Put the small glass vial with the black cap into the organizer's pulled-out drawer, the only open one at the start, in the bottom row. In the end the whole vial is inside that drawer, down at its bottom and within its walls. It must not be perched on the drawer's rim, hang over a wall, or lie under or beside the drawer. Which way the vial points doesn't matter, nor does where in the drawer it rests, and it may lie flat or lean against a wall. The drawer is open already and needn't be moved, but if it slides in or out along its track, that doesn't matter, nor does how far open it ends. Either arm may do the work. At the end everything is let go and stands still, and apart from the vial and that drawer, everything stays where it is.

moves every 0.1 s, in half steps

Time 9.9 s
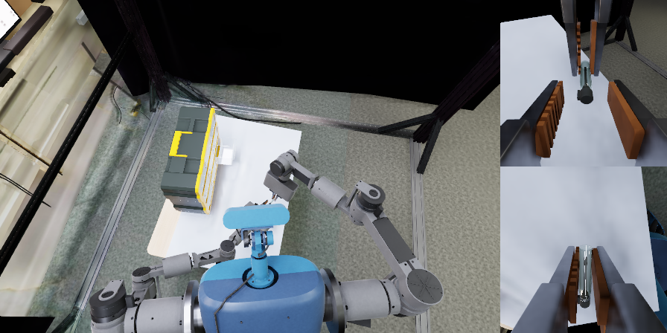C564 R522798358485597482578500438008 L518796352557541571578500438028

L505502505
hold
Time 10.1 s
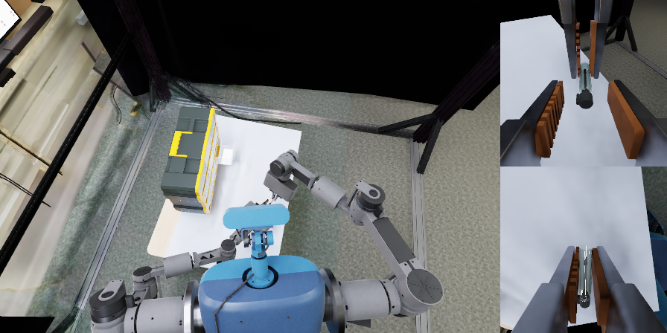C564 R522798358485597482578500438008 L518796352557541571578500438028

hold
hold
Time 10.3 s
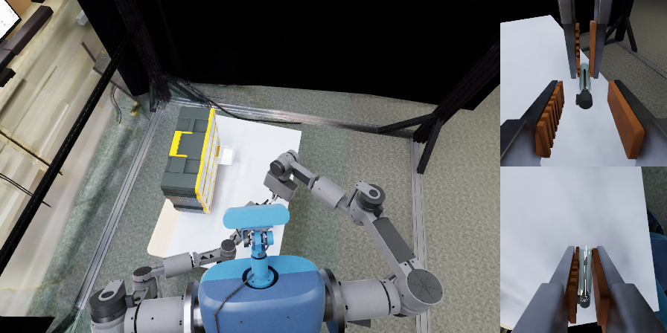C564 R522798358485597482578500438008 L519796352557541571578500438028

L500500500500500500477
L500500500500500500478
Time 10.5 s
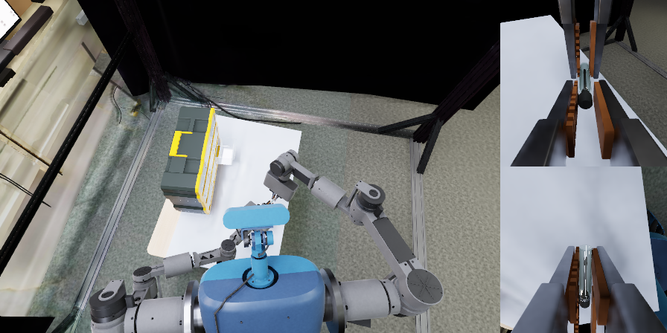C564 R522798358485597482578500438008 L519796352557541571578500438010

hold
hold
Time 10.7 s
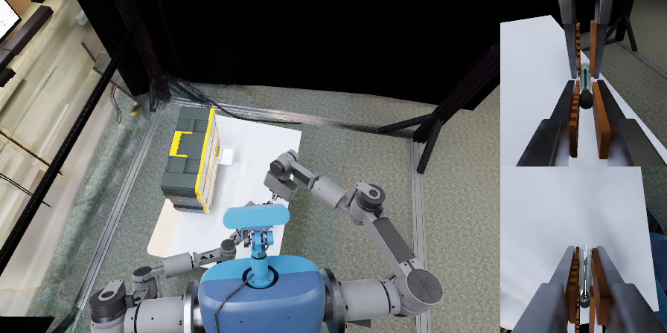C564 R522798358485597481578500438008 L518796352557541571578500438008

hold
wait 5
R500500500500500500523
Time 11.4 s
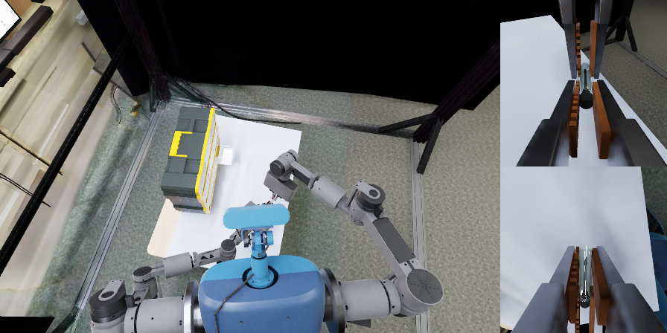C564 R522798358485597481578500438016 L519796352557541571578500438008

R500500500500500500523
R500500500500500500507
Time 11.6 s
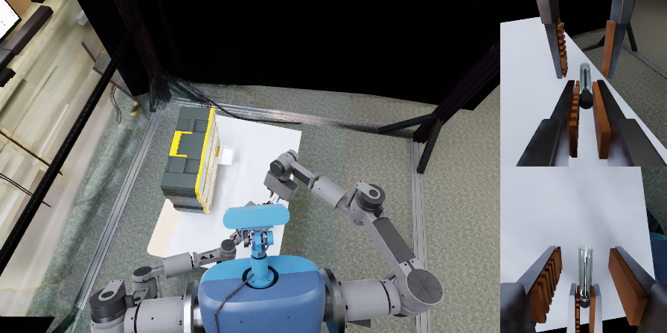C564 R522798358485597481578500438031 L519796352557541571578500438008

hold
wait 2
R511484504
